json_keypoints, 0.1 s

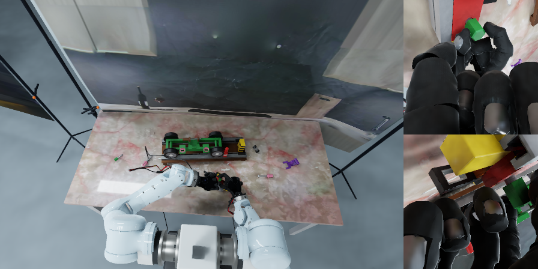R 384 -100 65, 32 89 -32, -95 32 -5, 16, tips -25 -128 201, -2 -153 185, -6 -127 125, 12 -123 117, 18 -112 91. L 325 -67 93, -10 -25 -96, 19 -95 23, 0, tips 14 143 198, 14 135 183, 4 121 123, 13 120 110, 29 119 94. Camera -91 -23 1274, 54 3 -84, 5 -100 0
{"right": {"points": [345.4, -207.0, 102.9, 400.9, -105.6, 66.1, 366.8, -94.1, 64.2], "thumb": [-25.2, -127.8, 201.1], "index": [-2.3, -153.4, 185.3], "middle": [-6.5, -127.1, 124.6], "ring": [12.3, -123.0, 116.7], "little": [18.3, -112.1, 91.2]}, "left": {"points": [337.4, -36.7, 208.1, 326.8, -76.6, 95.0, 322.9, -57.5, 90.4], "thumb": [13.6, 143.0, 198.0], "index": [13.7, 135.1, 183.0], "middle": [4.2, 120.8, 123.3], "ring": [12.6, 119.8, 109.9], "little": [28.6, 118.6, 94.3]}}

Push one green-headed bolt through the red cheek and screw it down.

{"right": {"points": [345.5, -207.1, 103.0, 393.4, -103.1, 65.7, 374.5, -96.7, 64.6], "thumb": [-25.2, -127.9, 201.0], "index": [-2.4, -153.6, 185.5], "middle": [-6.6, -127.1, 124.5]}, "left": {"points": [343.9, -22.3, 201.3, 347.1, -63.4, 88.2, 346.9, -44.1, 82.9], "thumb": [12.9, 142.9, 198.5], "index": [13.7, 135.3, 183.2], "little": [28.4, 118.7, 94.2]}}
